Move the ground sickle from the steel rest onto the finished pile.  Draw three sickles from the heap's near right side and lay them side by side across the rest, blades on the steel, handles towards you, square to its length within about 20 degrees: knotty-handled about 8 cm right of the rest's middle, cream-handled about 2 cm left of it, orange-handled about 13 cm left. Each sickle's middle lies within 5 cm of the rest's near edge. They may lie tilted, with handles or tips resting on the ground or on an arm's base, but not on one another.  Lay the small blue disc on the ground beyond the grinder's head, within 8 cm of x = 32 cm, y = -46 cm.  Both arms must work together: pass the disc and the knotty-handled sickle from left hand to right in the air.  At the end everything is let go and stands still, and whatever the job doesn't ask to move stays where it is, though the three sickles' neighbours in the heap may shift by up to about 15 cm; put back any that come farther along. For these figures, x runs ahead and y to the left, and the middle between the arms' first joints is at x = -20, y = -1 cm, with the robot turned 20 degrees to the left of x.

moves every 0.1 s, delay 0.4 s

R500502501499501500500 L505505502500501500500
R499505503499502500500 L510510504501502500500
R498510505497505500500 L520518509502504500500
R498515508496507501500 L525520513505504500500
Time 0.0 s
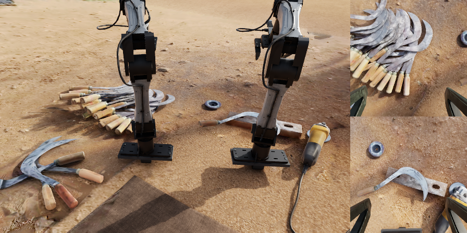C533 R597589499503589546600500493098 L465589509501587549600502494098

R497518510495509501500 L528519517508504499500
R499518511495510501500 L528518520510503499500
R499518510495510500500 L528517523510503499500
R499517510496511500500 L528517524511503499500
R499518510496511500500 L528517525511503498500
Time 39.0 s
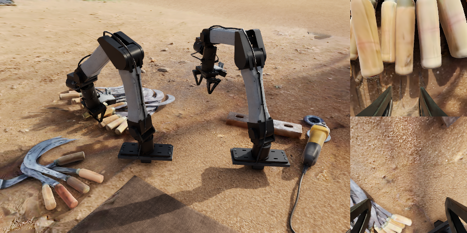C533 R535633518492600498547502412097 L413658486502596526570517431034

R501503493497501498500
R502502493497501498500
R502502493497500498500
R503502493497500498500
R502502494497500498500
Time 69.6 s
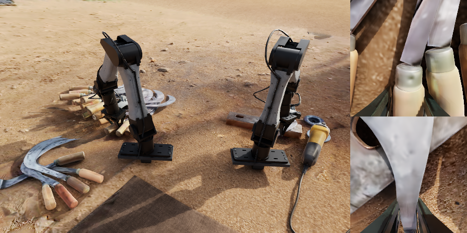C533 R619670476506599486554485417024 L432674495509599513584500446037

R498500498 L499500501500499500472
R498500497 L500500501500499500472
R498500497
R498493497 L497498495
R498486497 L494497490499499501490
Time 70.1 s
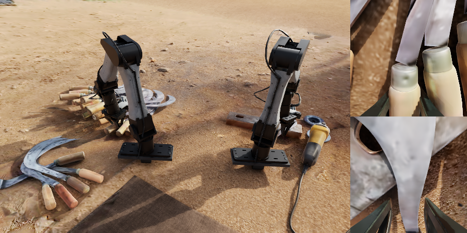C533 R620670477507599488552486416043 L433675495510599512584499445029

R499472498500499501500 L490494480498499502490
R502458502502498500500 L485491471497499503490
R505449507508496500506 L481488461496498503490
R505448506511494501506 L479485456495499504490
R504451504515492504512 L480483458495502505490
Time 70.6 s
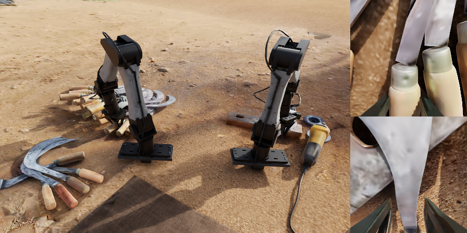C533 R619668475505599485552485416043 L433675495510599512583499445029

R503453506518489505509 L483482462496504505490
R503453510521487506513 L486483463496506504490
R503452513523486506509 L488484462495506504490
R503451515525486507513 L498485464495510503490
R502450516526486507509 L507485467495514503490
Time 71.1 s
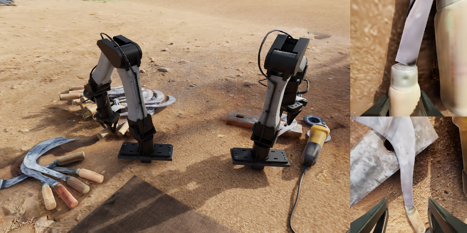C533 R622650478505600502554499416057 L425672481506599508587498451029

R501449517526486507513 L521486471495520502490
R500448518527486508509 L533487474495525501490
R499447518527487508513 L544489477496527498490
R499447518527488509508 L551490481497528497490
R498449518526489511513 L553490489498525495490
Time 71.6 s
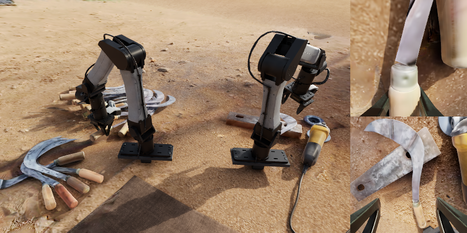C533 R626634480496596529560525424077 L423668472501600507585503447029

R498450518526489512509 L553489494500522495490
R495463514520491509505 L551488500502514493490
R492476511514493506500 L548487506505507492490
R490486507509494503500 L547486512507501491490
R494490506506496501500 L550486515509497489490
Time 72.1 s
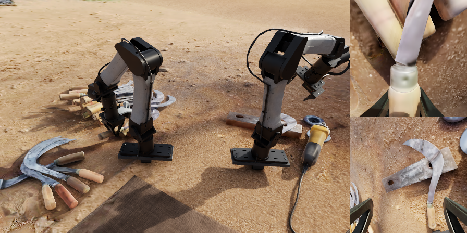C533 R629616485483582554561552440097 L439665467503600503569500427029

R498491505505497500500 L552486516509495488490
R499492505505497499500 L552486516510493487490
R500492504504498499500 L552487515509492487490
R501495503503499499500 L552487513508492488490
R501497502 L552488510506492489490
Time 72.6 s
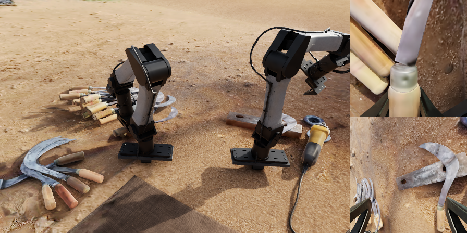C533 R628612486477576560560560447097 L456662470508600506562500422029

L551489507505491489490
L550490505504490490490
L550491503503489490490
L550490504503489491490
L549490505503489491490
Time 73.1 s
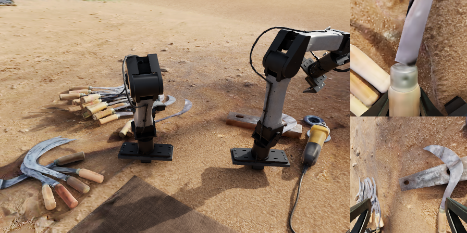C533 R627609487476574563561562451097 L474660472515598510564498423029

L545490509504489492490
L540490513505489493490
L534489517507489493490
L526486521509491493490
L525484524511493492490
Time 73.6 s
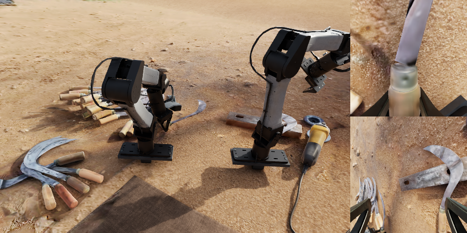C533 R627609487476574563561562451097 L492659467519598505567491426029

L525483525511496492490
L527483524512498493490
L527482525512499492490
L526482525512499492490
L525481526512499492490
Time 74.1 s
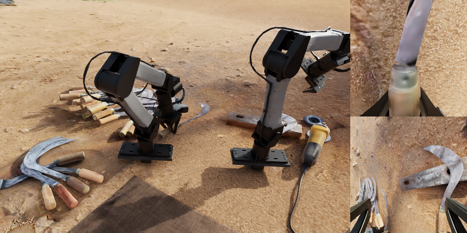C533 R627609487476574563561562451097 L499661465518598502574488433029

L525482525512499492490
L525481525512500492490
L523482525512500492490
L520482525512501492490
L518482525513501492490
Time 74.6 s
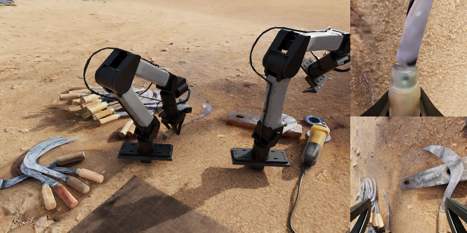C533 R627609487476574563561562451097 L503661464518598502575487435029

L517482525513501492490
L517482524512502492490
L517482524512502492490
L515483522511502492490
L511487517509502494490
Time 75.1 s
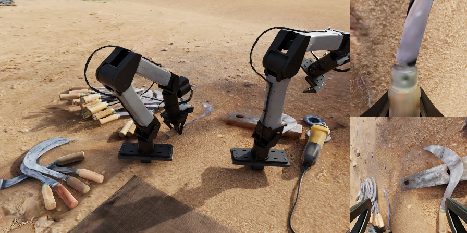C533 R627609487476574563561562451097 L504661465518598502576487436029

L506494509506502497490
L501499503
hold
hold
L499501499
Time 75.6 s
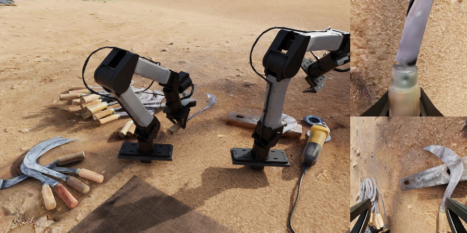C533 R627609487476574563561562451097 L509656471526596512574489434029

hold
L499501498
hold
hold
hold
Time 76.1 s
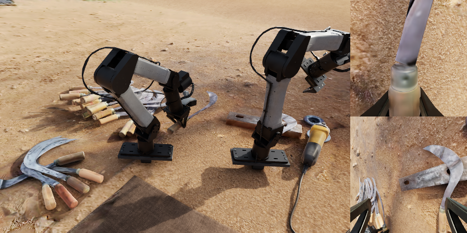C533 R627610487476574563561562450097 L509656471526596513573489433029

L499501499
L499501499
L506498499500499499490
L513495499501499498490
L526490499503497496490
L537485501505496495490
L546484505505494494490
L550486508504492494490
L550491509503490496490
L550494508503490497490
L550495508503490497490
L550495509503490496490
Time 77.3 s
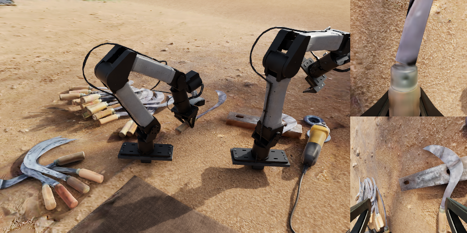C533 R627610487476574563561562450097 L521653468529595514571488431029

L550495509503491496490
L550495508503491497490
L550496507503492497490
L550497506504492498490
L548498505504492498490
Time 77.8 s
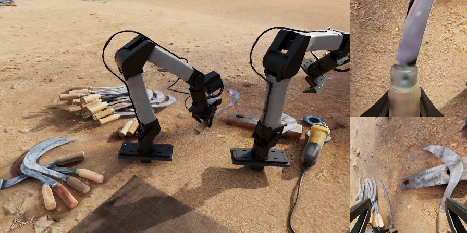C533 R627610487476574563561562450097 L539653467529595514575487435029

L547498504504492499490
L546499504503493499490
L545499504503493500490
L539506504503493501490
L534512503502493503490
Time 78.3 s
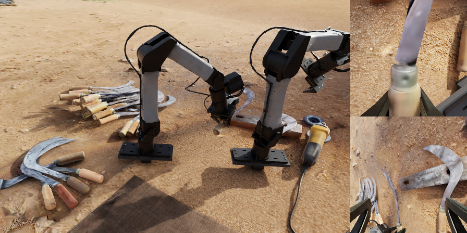C533 R627610487476574563561562450097 L559652466530594516577485438029

L525524502501494504490
L521532503501495505490
L515539501500497505490
L515541499500497505490
L512537497500498503490
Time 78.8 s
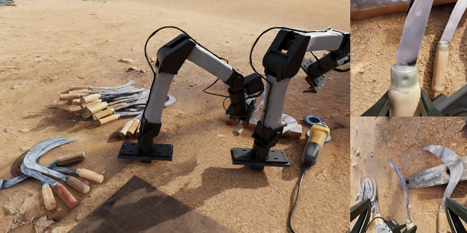C533 R627610487476574563561562450097 L577654465532593516579482442029

L509533495499499502490
L506527496499499501490
L504525498499499501490
L501519500
L499514500
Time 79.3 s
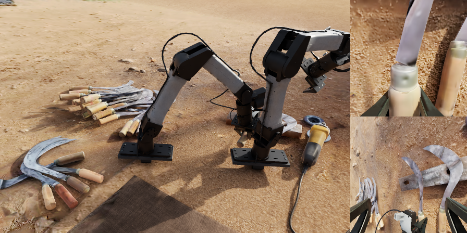C533 R627610487476574563561562450097 L580669463525596513581486443029

L498510501
L497509501
L496509501501498503490
L496509501501498503490
L496509501501499503522
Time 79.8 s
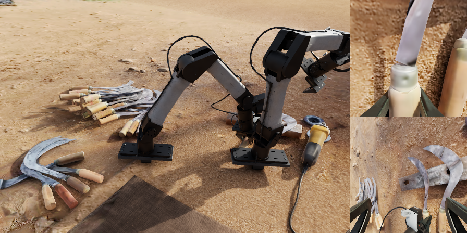C533 R627610487476574563561562450097 L582672462526596511581484443029

L497506502501499502522
L498503502501499501520
L495503499
L493504498499500504500
L493504497499500504500
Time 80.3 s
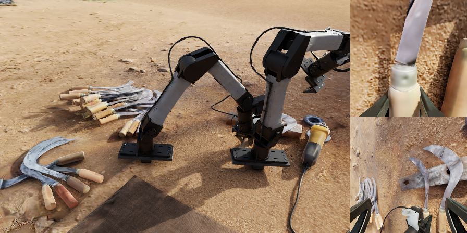C533 R627610487476574563561562450097 L582674463527596512581485444049

L493498498499500504500
L493491499499500503500
L494479502
L494466504
L487460507
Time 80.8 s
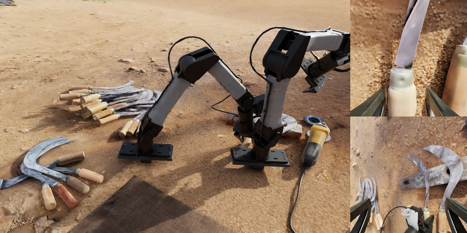C533 R627610487476574563561562450097 L582674463526596513582485444049

L480457508500499499500
L467465511500498499500
L454480512500497502500
L453493509499498504500
L454496508500498503500
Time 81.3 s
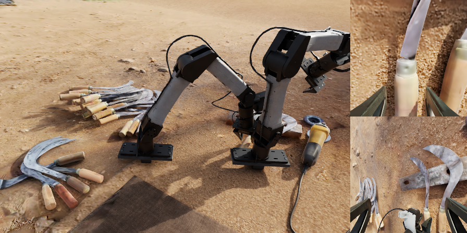C533 R627610487476574563561562450097 L580666463524596513582487445049

L456495508500498501500
L459492508
L461490510501498499500
L461491510501498499500
L463494508
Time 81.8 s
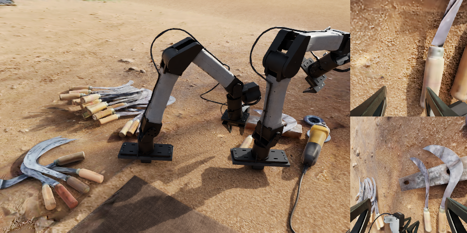C533 R627610487476574563561562450097 L564662466520597513585490449049

L460495509501498500500
L458495509
L460496508501499500500
L459495508501499500500
L458496507501499500500
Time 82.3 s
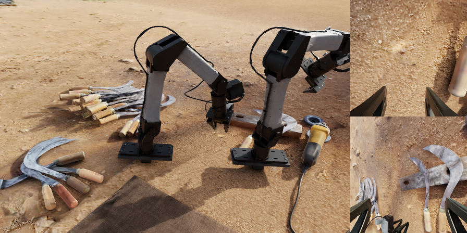C533 R627610487476574563561562450097 L549660470518597515588491453049

L459498505500499501500
L457498505500499501500
L455499504499499502500
L457500502
L456500501498500502500
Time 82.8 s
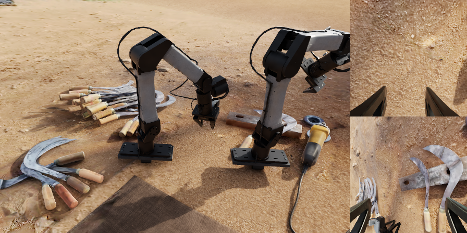C533 R627610487476574563561562450097 L534659474517597518590492458049

L456500500498501502500
L458501498498501502500
L457501498497501502500
L457502497497502501500
L460503497497502501500
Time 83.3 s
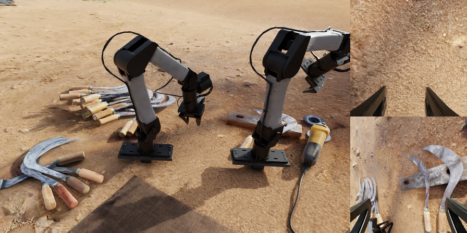C533 R627610487476574563561562450097 L518657478514597520593494463049

L459503495497503501500
L459503496497503501500
L463503495497503501500
L463503495497504501500
L463503495497504500500
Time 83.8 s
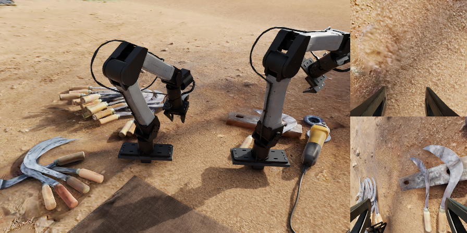C533 R627610487476574563561562450097 L502656482511597522595496468049

L465504495497504500500
L466504495497504500500
L467503496498505499500
L469503497498505498500
L469502499499505498500
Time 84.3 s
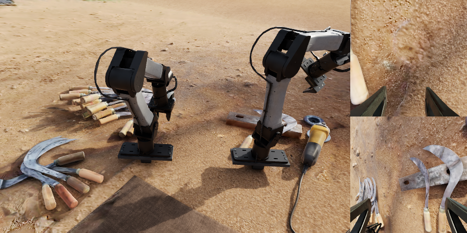C533 R627610487476574563561562450097 L484656485506597522597499475049

L469500502499506498500
L472498504501505498500
L473497508502505498495
L476498508503506498495
L477498509503505498500
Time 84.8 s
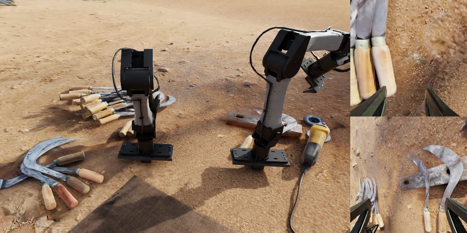C533 R627610487476574563561562450097 L469657484503598518598500479049

L483498509504505498500
L488499509505505498482
L491501508505505497482
L492502508504504497490
L493501508504503497500
